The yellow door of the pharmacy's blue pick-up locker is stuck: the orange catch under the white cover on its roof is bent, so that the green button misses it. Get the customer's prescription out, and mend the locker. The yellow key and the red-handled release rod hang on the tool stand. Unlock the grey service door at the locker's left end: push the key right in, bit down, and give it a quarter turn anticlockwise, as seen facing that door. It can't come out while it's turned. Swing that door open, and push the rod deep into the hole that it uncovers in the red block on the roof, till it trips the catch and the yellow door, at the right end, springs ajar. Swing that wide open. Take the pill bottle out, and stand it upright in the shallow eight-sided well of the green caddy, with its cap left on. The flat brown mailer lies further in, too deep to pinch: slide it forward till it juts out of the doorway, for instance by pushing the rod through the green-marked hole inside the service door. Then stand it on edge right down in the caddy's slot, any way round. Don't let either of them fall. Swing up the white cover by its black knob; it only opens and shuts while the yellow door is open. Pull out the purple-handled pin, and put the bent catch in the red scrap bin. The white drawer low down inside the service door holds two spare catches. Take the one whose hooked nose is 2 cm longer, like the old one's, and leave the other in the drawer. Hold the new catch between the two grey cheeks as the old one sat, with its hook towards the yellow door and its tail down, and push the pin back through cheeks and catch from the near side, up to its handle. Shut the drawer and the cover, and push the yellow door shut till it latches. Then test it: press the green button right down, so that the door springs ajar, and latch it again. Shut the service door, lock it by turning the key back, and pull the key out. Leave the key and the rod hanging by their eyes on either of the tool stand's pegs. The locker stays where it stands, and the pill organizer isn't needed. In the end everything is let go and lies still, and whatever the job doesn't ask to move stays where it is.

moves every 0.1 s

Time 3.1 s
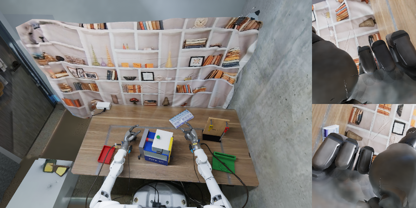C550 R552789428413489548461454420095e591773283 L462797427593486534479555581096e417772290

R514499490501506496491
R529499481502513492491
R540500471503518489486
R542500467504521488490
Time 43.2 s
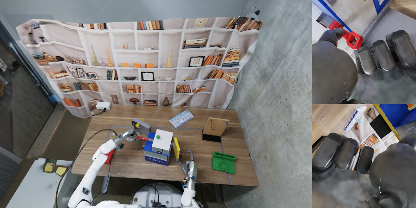C550 R547791369450526582415500448093e579769223 L469780400587545478510527596014e394755290

R515499528501499500500 L485501504
R530499518 L484501505
R545500520500498498500 L483501505
R548500525500497499500 L483501505
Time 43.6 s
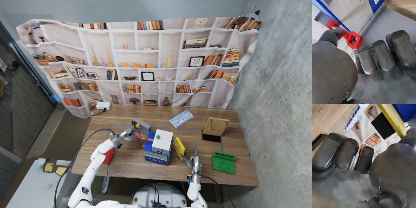C550 R558791377446526580417499445093e584771229 L465780401587545478511527596014e394754291

R549497534501498498500 L482500505
R545498539501498498500 L482500505
R537497545501498499500 L481501506
R532497548501498499500 L481501506
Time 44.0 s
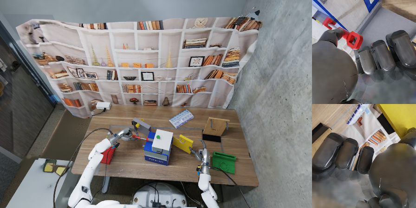C550 R574791392443527578419500441093e591772241 L460780402587545478511527596014e394754292

R522496545 L480500506
R516496540501498499500 L479500506
R508498530 L478500506
R505499523 L477500507
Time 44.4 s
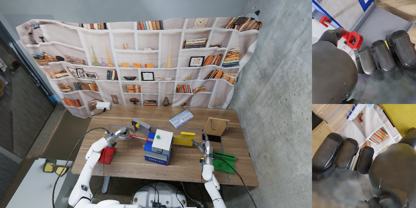C550 R580790405442526577420501440093e593774252 L454780404586545478511527596014e394753294

R507500501 L476500507
R512500481 L475499507
R505504464497495497500 L475499507
R495507457495490494500 L474498508
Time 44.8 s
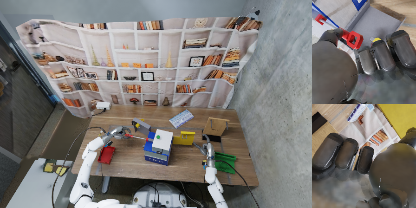C550 R581791397439530573423501436093e596771247 L446781406586545478510528595014e395752297

R474509458494487493490 L474497508
R459512461494486494490 L475496508
R444511470495486494491 L477494503500496502490
R439511479496486493495 L478493498498493504490
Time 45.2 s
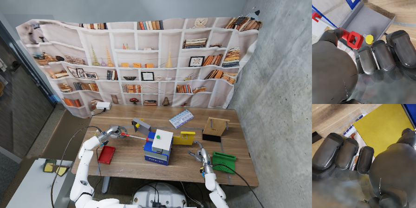C550 R567795386431540561435502424081e601765239 L439781407586546479508529595014e395751300

R436509489496485492493 L482507495493493506490
R437507496495485491495 L490525492489496507490
R445503500495488493495 L498538495486498506490
R452500501495489495500 L500541500486500504490
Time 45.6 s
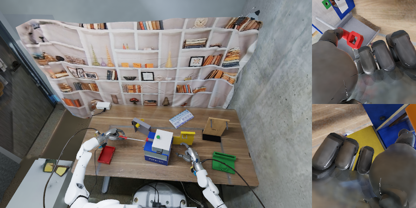C550 R543799384426552543451502413072e603766245 L434789406583551479498541591014e391748295

R472500500497494497500 L501540503486500503490
R490497501 L501539506486500502490
L500520505492500501490
L500503505
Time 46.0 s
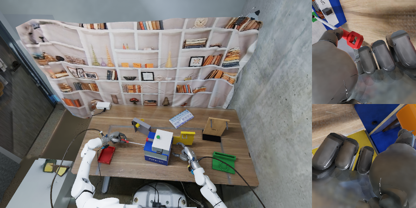C550 R537799384425555538455500411070e603767248 L435805406581550469496557582014e396750303

L498495503
L498497501
L498497501
L498498501
L498498501
L499498500
L499498500
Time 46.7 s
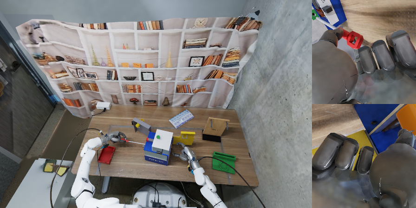C550 R536799384425555538455501411070e603766248 L434804407581550469496557582014e396749303

hold
hold
hold
R497501497499491501500 L503501499499501501490
R494502495498482503500 L506501498498502502490
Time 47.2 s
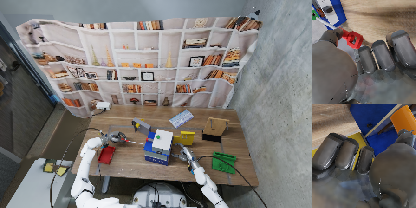C550 R534799383423554533460499408070e604766249 L434804407581550469496557582014e396749303

R499503498498479502493 L508500499498502503490
R501503499498479502493 L508498500498502503490
R499503499498480502495 L508498499
R498503499498480502500 L507498499
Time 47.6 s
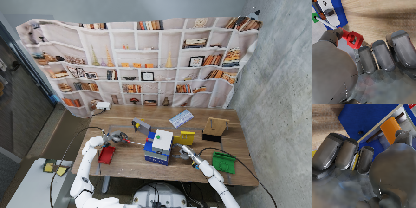C550 R532799380414551505491495401061e609763262 L437804406578552466496559581014e395748303

R497503499498479503495 L504499498
R497503500498479503500 L501499497
R499502503499489501500 L500498498
R500500505 L500498498
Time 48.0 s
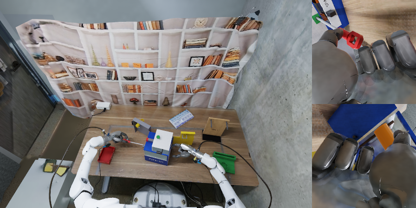C550 R531800379414548482517493402055e606764278 L438803405578552465496559581014e395748302

L503500499
L505502500
L505502500
L503501500
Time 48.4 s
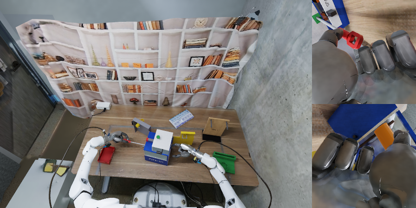C550 R531800379414548482517493402055e606764278 L439803405578552466496559581014e394748301

L502501499
L501501499
L501501500
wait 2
R489501500500499500500
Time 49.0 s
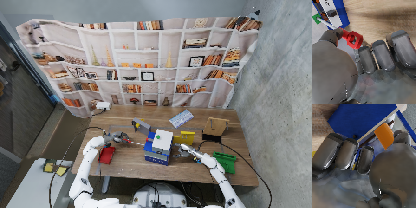C550 R531800379414548482517493402055e606764278 L439803405578552466496559581014e394748301

R478502499500498499500
R474499499
R477497500
R480497501
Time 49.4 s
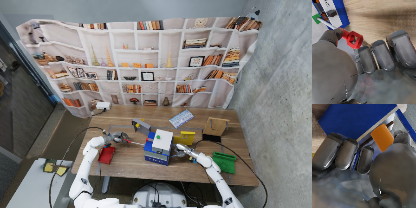C550 R523801380415549481518492402055e604766279 L440803405578552466496559581014e394748301

R480498500
R488498500501499501468
R495498500500499501468
R499499501500500500487
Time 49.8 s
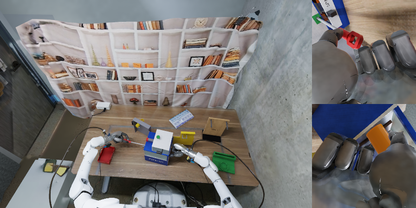C550 R518801380415549480519492402038e602767280 L440803405578552466496559581014e394748301

R499499501500500500487
R499498500500500500487
hold
hold
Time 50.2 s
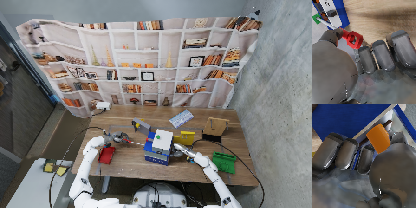C550 R518801380415549480519492402038e602767280 L440803405578552466496559581014e394748301

hold
hold
R507498499
R515496498
R525496497
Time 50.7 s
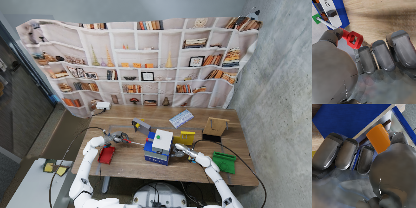C550 R522799379415549480519492402038e604765278 L440803405578552466496559581014e394748301

R530497496
R537501495500503500490
R541503494500506500490
R549508493500516499490
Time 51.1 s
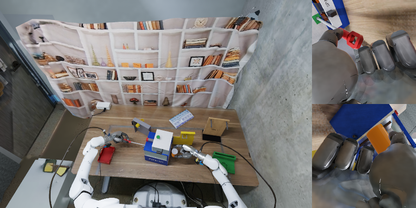C550 R536799377413548487511493401038e609762272 L440803405578552466496559581014e394748301

R555511493500524499490
R559514487499526499490
R560515485499528500490
R562515486499529499490
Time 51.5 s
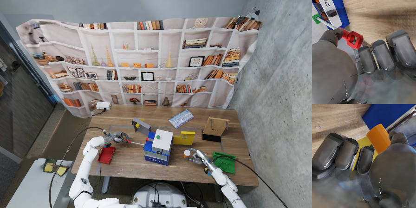C550 R557802375414548517478494403038e615756252 L440803405578552466496559581014e394748301

R562516486498529499490
R562514487499529500490
R562513488499529500490
R562513488499529500490
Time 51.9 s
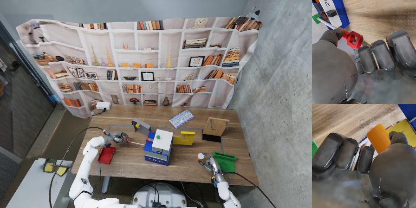C550 R583808370429549550440493421038e612753234 L440803405578552466496559581014e394748301

R561511490500529500490
R561511490500529500490
R560511491500529500490
R560511492500528500490
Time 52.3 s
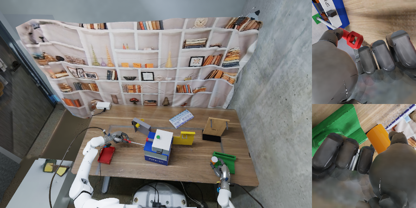C550 R609812365456549575412493453038e603755224 L440803405578552466496559581014e394748301

R558510493500528500490
R552507496500525500490
R544505498501521501490
R524501500501512501490
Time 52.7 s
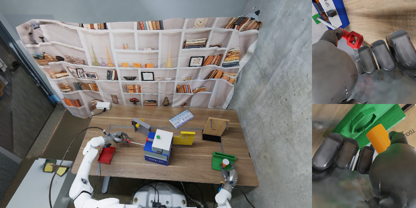C550 R630816362485550585401493486038e595762223 L440803405578552466496559581014e394748301

R508500501500504500490
hold
hold
hold
R501507500 L502504502500502497490
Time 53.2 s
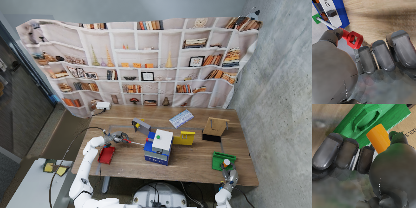C550 R632817362488550586401493489038e594763224 L440803405578552465497559581014e395749302

R501514500 L504508504499504495490
R500519499 L505510506499504494490
R499518499 L505509507499503494490
R500513499 L511505503499501496490
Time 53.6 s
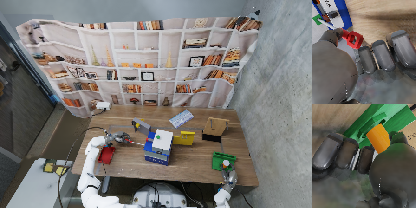C550 R633822362488550586401493490038e593765226 L442807407580545460506560580013e402751310

R500510499 L516501499
R499505500 L520500496
R499503500 L520501493
R499502499501500501537 L520501493
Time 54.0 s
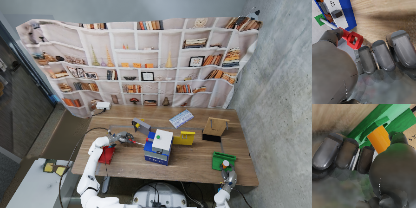C550 R633824362488549586401493490043e593765227 L450807406580545461506560580013e401752307

R499502499501500501537 L519501493
R499502499500500500520 L519501493
R499502499 L520501493
L520501493
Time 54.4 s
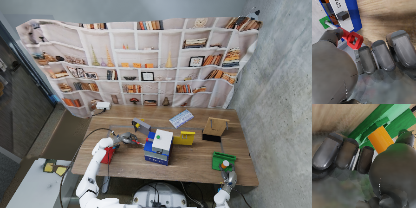C550 R632824361488549586401493490069e593766227 L458807404580544461506560580013e400754303

L520502493
L517502493
L515502494
L508501496
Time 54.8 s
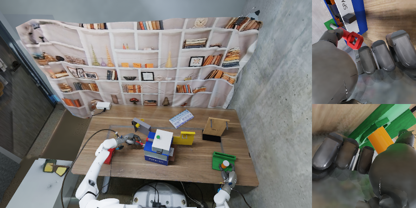C550 R632824361487549586401493490069e593766227 L465807402581544461506560580013e400755301

L502501497
L499501498
L499502498
L499502498
L499501498
L499501499
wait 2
R503491484 L492501501
R506481467 L485501503
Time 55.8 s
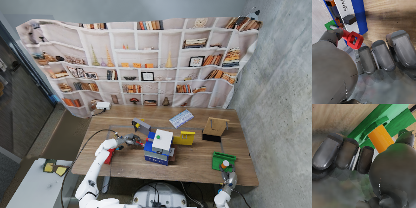C550 R632822358487549586401493489069e593764224 L464807401580544460506560580013e400755301

R497471470501499495500 L481500504
R485465482502498490500 L481499505
R468459497503497486494 L481499506501498500490
R459457504503496483494 L481498507
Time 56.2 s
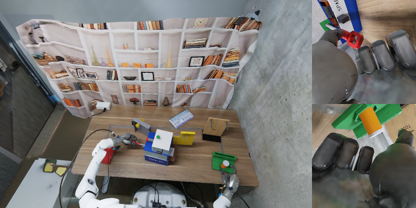C550 R628810352493549587401507488069e593757216 L458807402580544461506560580013e400754302

R451456510504495482493 L481498506
R451457512503495482500e485507496 L480498507
R450458515504495483495e480512498 L481498508
R453458515505496484500 L482497508500498499490
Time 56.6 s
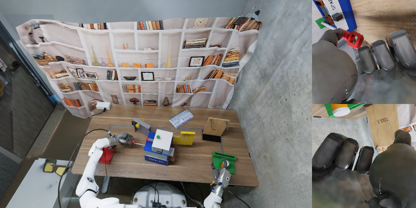C550 R607790358501546589409538482057e588760215 L449808404581544461505560580013e401753305

R452459517506496483495 L483497508
R449460518506496483500e489515513 L482497508
R448461519507496484494e485519515 L482497508
R450462518508497485500 L482497508
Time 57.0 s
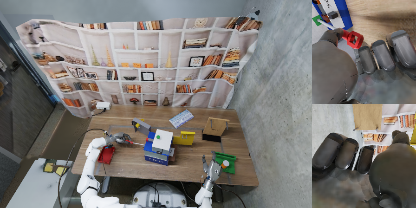C550 R587774365509538592424563482048e585765220 L442808406581544462505561579013e401751307

R450462518509497484495 L484493506501497502490
R449462518510496483500 L485489503502495504490
R449463519510497483494 L481484499503494506490
R450464519511498483500e487519532 L479482496502495506490
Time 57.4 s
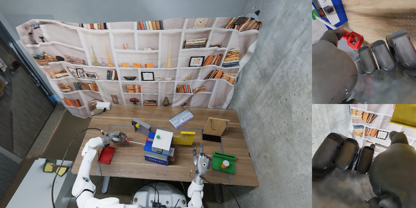C550 R568758372513522597445583489039e584772232 L435804407581550468496559581013e396749303

R450463519511498483495e485518533 L485471500502498503490
R453465519510499483500 L490461509503499499490
R460468517509500485500 L499449515506499498490
R466473515507500488500 L505441518508499498490
